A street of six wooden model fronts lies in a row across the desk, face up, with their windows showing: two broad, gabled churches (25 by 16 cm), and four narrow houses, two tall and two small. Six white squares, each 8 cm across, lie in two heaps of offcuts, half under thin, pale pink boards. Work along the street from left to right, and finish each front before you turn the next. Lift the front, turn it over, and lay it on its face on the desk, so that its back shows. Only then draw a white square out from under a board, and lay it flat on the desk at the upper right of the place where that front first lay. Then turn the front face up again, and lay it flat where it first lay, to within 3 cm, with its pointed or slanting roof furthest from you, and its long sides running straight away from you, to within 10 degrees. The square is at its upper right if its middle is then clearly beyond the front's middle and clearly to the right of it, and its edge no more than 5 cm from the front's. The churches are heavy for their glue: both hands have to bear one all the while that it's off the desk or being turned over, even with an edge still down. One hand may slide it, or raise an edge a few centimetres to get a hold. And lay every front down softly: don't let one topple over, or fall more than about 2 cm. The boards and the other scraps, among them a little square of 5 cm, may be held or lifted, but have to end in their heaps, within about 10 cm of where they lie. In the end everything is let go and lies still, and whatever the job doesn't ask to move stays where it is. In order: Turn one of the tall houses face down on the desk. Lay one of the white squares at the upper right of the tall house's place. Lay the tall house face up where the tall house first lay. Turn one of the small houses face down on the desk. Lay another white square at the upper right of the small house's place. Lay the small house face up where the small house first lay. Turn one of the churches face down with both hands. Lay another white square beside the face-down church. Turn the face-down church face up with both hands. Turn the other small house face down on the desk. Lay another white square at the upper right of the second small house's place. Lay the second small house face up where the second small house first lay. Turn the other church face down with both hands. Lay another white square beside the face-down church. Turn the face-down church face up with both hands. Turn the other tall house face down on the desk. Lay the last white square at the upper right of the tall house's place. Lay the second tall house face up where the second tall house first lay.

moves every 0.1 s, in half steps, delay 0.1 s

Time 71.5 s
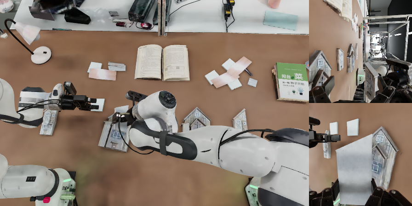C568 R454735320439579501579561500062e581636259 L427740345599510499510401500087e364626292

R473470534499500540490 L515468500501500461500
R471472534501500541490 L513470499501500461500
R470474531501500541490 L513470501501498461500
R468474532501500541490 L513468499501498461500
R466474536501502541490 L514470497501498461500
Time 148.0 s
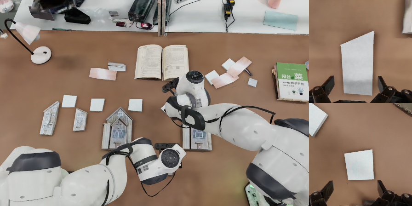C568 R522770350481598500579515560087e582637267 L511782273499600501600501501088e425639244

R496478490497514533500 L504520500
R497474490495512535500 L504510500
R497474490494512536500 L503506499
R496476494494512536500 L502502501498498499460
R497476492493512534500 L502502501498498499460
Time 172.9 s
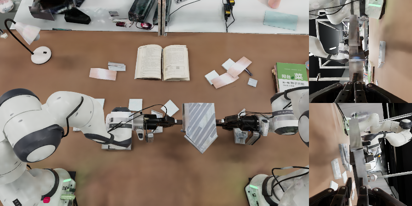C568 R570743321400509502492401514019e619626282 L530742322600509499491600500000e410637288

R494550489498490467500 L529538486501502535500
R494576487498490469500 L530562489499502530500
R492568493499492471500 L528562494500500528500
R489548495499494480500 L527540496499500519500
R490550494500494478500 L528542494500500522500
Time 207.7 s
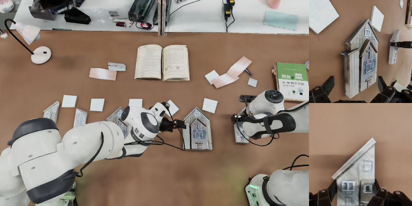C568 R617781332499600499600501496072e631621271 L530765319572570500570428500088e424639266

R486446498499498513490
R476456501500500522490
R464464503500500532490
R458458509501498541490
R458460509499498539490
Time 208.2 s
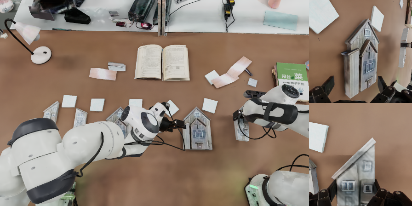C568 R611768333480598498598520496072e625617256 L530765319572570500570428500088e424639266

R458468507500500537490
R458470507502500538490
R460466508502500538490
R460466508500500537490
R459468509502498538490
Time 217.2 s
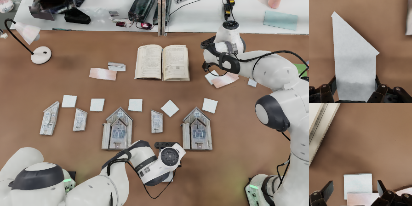C568 R582772416500600499585500552087e607655310 L510784274499600500600501499072e427643236

L504506500
hold
L503500499500502500516
L503500499500502500516
L503500499500500500516
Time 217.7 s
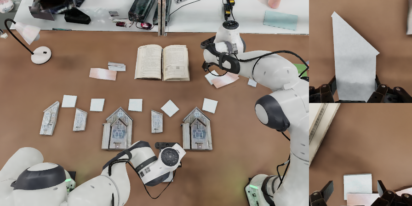C568 R582772416500600500585500552087e607655310 L511785274499600500600501498075e428644236

L500500500500500500509
L500478500
L500458500
L496448498
L494472498
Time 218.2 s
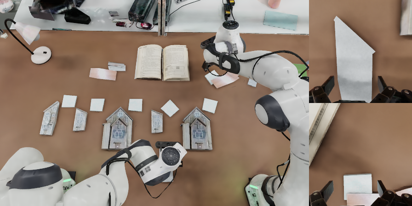C568 R582772416500600500585500552087e607655310 L512780274500600500600500498088e426642237

L496484500
L498484499e488488508
L498476499
L496478498
L496484500
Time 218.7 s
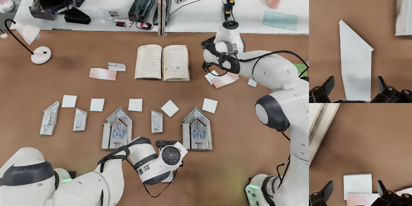C568 R582772416500600500585500552087e607655310 L511774274500600500600500498088e423638238

L496486498
L496482498
L496482498
L496490498
L496496498
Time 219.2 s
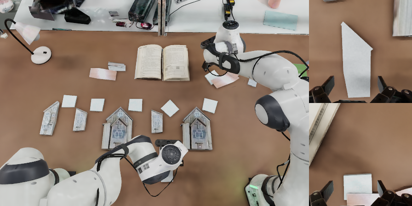C568 R582772416500600500585500552087e607655310 L511771274500600500600500498088e421636239

hold
hold
hold
R506516490
R513532479
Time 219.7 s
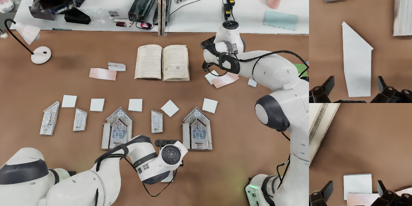C568 R582772416500600499586500552087e607655310 L511771274499600500600501498088e420636239

R515544480
R508542486
R502536494
R498534499
R499524502
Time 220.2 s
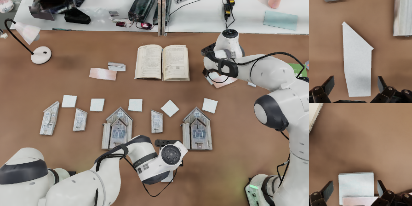C568 R584783412501600499586500552087e607657311 L511771274499600500600501498088e420636239

R497518501
R497512501
R497512501
R499506502
hold
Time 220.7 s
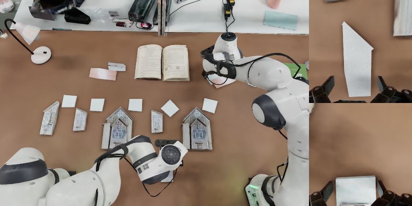C568 R584787412501600499586500552087e607659312 L511771274499600500600501498088e420636239

R499500502502500501460
R498500499502500501460
R499500497500500500460
R501500498500500500460
R500492500509500506460
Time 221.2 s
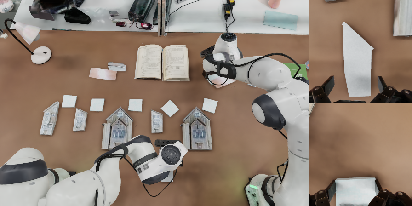C568 R584787412500600500586500552077e607658312 L511771274499600500600501498088e420636239

R500484500519500512460
R502476496527498518490
R500474496531498519490
R496476505533500520490
R493480508533500520490
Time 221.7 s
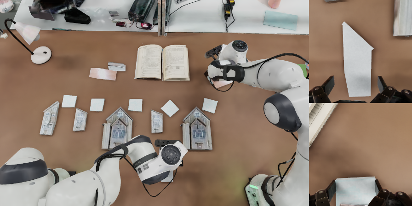C568 R584782413488597521585500552077e612650308 L511771274499600500600501498088e420636239

R485484520529500518490
R482484527526500517490
R475492541513500510490
R473500545
R478502532
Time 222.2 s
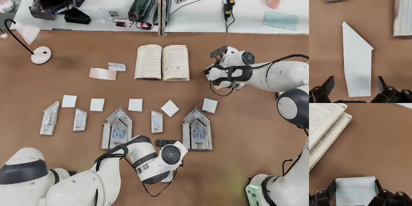C568 R580778420476588540586500552077e620650310 L511771274499600500600501498088e420636239

R484488524
R491478522
R489458521
R491448511
R502468501
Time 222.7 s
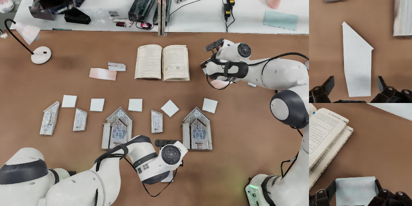C568 R575772427475588540586500552077e617652311 L511771274499600500600501498088e420636239

R503492497
R503510499
R502504501
hold
hold
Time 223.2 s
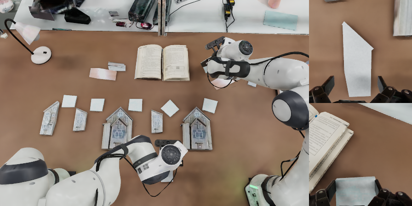C568 R575769427476589540586500552077e617649309 L511771274499600500600501498088e420636239

hold
hold
R518500483496504500490
R533502466492508499490
R544500455490508498490
R540500456491508501490
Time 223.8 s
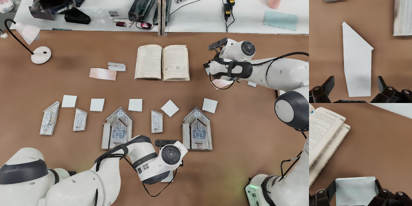C568 R580770423478590537587502548077e618647307 L511771274499600500600501498088e420636239

R539502457491508501490
R541504458491508501490
R536502459490510498490
R536502459490510498490
R538500459492508499490
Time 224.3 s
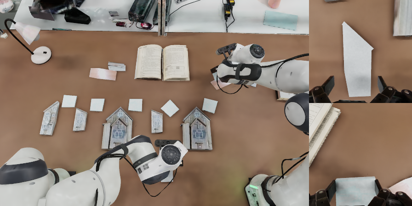C568 R591770412481593531591505540077e621640302 L511771274499600500600501498088e420636239

R541500458492508499490
R541502456492510499490
R536502459490510498490
R536502459490508498490
R540500460492508499490
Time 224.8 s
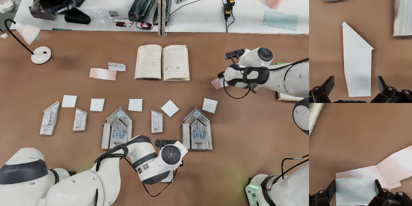C568 R601771401485596525595507532077e623635297 L511771274499600500600501498088e420636239

R541502458492510499490
R539502457492510499490
R538502459491508496490
R538500459491508496490
R539502457493510497490
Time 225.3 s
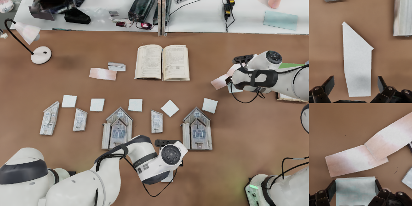C568 R612771390489598518597507522077e625631292 L511771274499600500600501498088e420636239

R538502459493510497490
R539502457493508497490
R540500460493508497490
R538500459493510497490
R539502457491510496490
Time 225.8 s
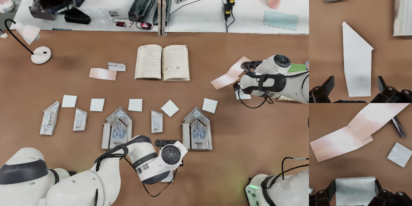C568 R623772379493599512599506513077e627628287 L511771274499600500600501498088e420636239

R538502459491508496490
R540500460493508497490
R540500460493510495490
R539502457493510495490
R535508460493508497490
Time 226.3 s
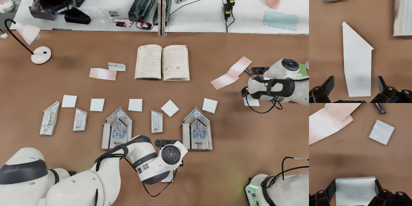C568 R633773369497600505600503503077e629626283 L511771274499600500600501498088e420636239

R535512460493508497490
R531528472495508496490
R522542479497506497490
R507550492
R502544501
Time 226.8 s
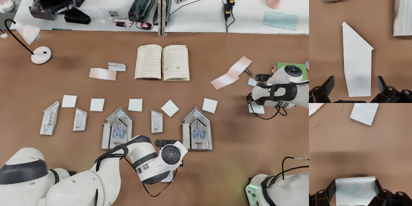C568 R641780360501600500600499496077e630626284 L511771274499600500600501498088e420636239

R495528507
R498522504
R499516502
R499514502
R498506504
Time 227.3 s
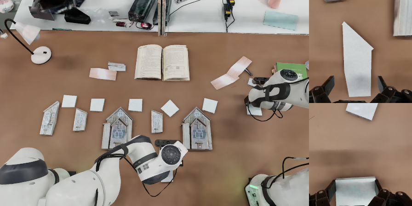C568 R641786360501600500600499496077e630630290 L511771274499600500600501498088e420636239

R498504504
R499502502499498502514
R497502501499498502511
R497500501500500500511
R497500501500500500506
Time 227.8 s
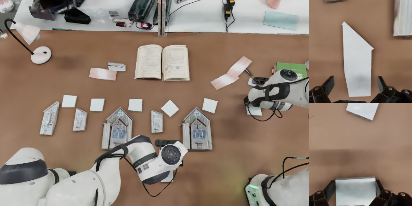C568 R641787361500600500600500496084e630629289 L511771274499600500600501498088e420636239

R500456500
R502410501
R500424496
R499476493
R502522496
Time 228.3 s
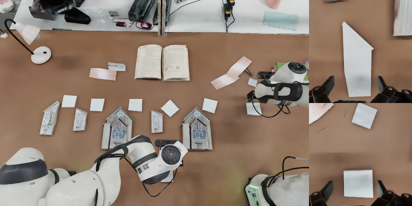C568 R641773361500600500600500496087e631624279 L511771274499600500600501498088e420636239

R500508504
R499492502
R499496497
hold
hold
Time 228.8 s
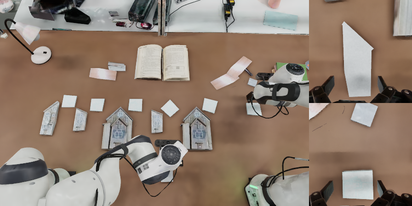C568 R641775361500600500600500496087e631625281 L511771274499600500600501498088e420636239

hold
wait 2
L501524498
L501546498
L503560499
L504554500
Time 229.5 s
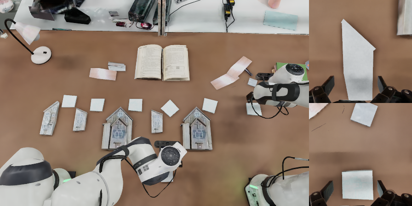C568 R641776361500600500600500496087e631625281 L510776274499600501600501498088e423638238

L505536498
L504528500
L504522500
L504518500
L504510502
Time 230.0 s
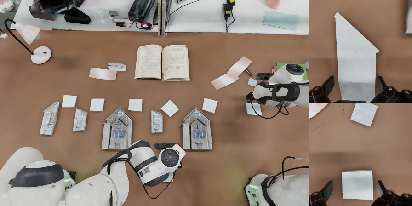C568 R641776361500600500600500496087e631625281 L510784273499600501600501498088e427643237

L504506502
L502504501498500499460
L503504499498500499460
L503504499500500500460
L503502499500500500460
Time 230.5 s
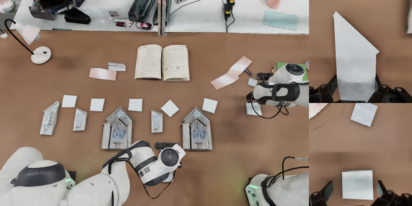C568 R641776361500600500600500496087e631625281 L511785273500600500600500498073e428643238

L502502501500500500460
L500502500500500500460
L500482500500500500460
L500464500
L505438509499500497490
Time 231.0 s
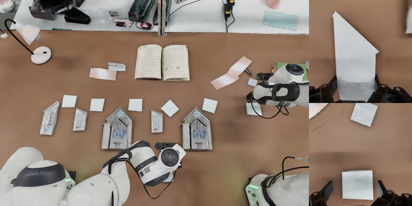C568 R641776361500600500600500496087e631625281 L511784273500600500600500498072e427643238

L507426516500498496490
L507434520500498496490
R480488496500500515500 L514448525501500492490
R461476491500500532500 L527454535501500487490
R469476492500498526500 L517470528501500492490
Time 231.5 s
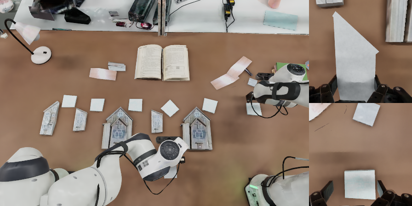C568 R638775360494600500600506496087e631624280 L515769279506600500600494499072e421636240

R471476492501498524500 L516474524499502493490
R453478488500498532500 L522474526499502491490
R445466486501498541500 L530464538499500487490
R454464490501500539500 L527464541498500488490
R447468487501498539500 L529466535499500487490
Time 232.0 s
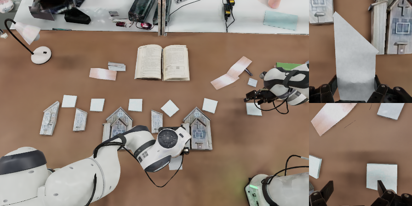C568 R628767357466594499594534497087e634622276 L522761288515599501599485499072e420635244

R446470489501498539500 L530468534499500487490
R453466489501500539500 L529466535499500487490e495492528
R453466489502500538500 L528464537499500487490e494494530
R451466489502500538500 L529464540499502487490
R450466491502498538500 L529466535498502488490
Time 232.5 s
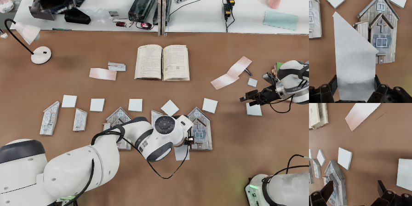C568 R615759354436576499576564497087e637622275 L530753298527596501596473499072e420634250

R452468491501498539500 L530466532499500487490
R454468492501500539500 L531466536499500487490
R454468492504500538500 L530468538499500487490
R454466492504500538500 L532468539499500487490
R452466491502500538500 L532468539500500483490
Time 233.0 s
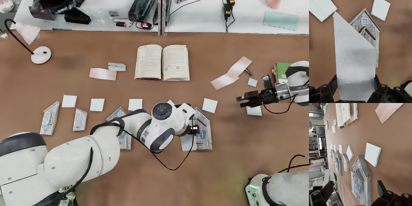C568 R602751350413550498550587498087e639624279 L538745308538592500592462499072e420634255

R454468492502502538500 L533468537500500478490
R454466492502502538500 L533468537500500474490
R454466492504500538500 L533466535499502471490
R454466492504500538500 L533468535498502467490
R455466495502502538500 L535466536500500463490
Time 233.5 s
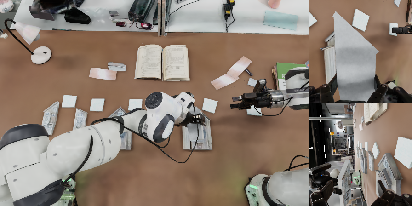C568 R590742347402517498517598499087e642629287 L546737318557582500582443500072e421635261

R455466493502502538500 L533468535501500461490
R455466493502502538500 L535468531499500461490
R455466493502502538500 L536470534499500459490
R455466493504502538500 L537468537501502460490
R457466494504502538500 L540470534501502460490
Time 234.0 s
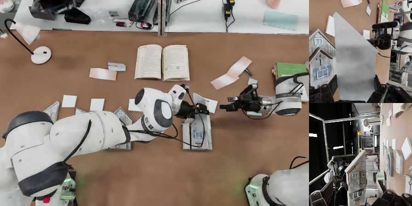C568 R577734343402483498483598499087e645637298 L555730327582558500558418501072e421637270

R457468495502502538500 L540470534501500460490
R457472500502502522500 L539486522500500474490
R460478503501502507500 L532498506500500489490
R468480504 L528498500
R475484503 L514492502
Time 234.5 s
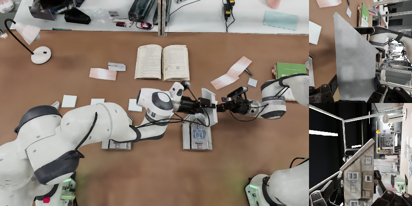C568 R566727342407463498463593499087e644643304 L564727333592538499538408501072e424643276

R480490503 L503492503
R483490504 L497494501
R483490504 L498494499
R490492504 L498494499
R490492504 L499496497
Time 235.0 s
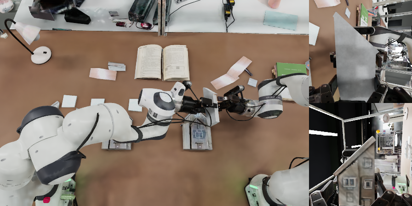C568 R561725342407463498463593499087e642641303 L565727333593538500538407501072e425644276

R490492504
R486492503
R490494503501502498460
R497494503500502500460
R501494503502502501460
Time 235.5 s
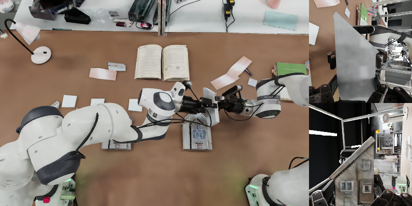C568 R559725342407464498464593499080e641640303 L565726333593538500538407500072e425643276

R501496503502502501460
R501496503502502501460
R501496503502502501460
R501496503502502501460
R501498503
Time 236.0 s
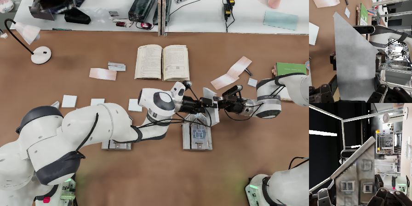C568 R559724342407464498464593499072e641640302 L565726333593538500538407500072e425643276

hold
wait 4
L500500500499500497516
L500500500499500497516
L500500500501500498516
R499502497 L498502504504500502509
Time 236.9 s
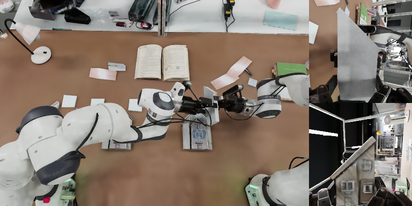C568 R559724343407463499463593501072e641640302 L565726333593537499537407502083e425643276

R511508494 L488496504
R525514497 L478492500
R544524498498500488490 L463486500
R550528494499500480490 L459482501
R545528490500498468490 L454484501
